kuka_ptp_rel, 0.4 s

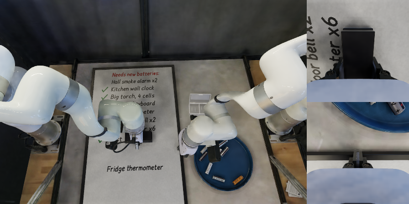R joints 25 18 -12 46 0 20 195, -105 -68 26, 0 15 -99, -100 0 0, 0. L joints -26 11 18 40 -8 28 -179, -46 122 34, 0 0 -100, -100 1 0, 44. Camera -329 55 979, 43 -1 -90, -4 -100 -1

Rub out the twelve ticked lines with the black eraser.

L: PTP_REL {A1 -1.78, A2 -13.97, A3 1.18, A4 -17.71, A5 9.64, A6 -4.56, A7 -8.89}
L: GRIP(40.3)
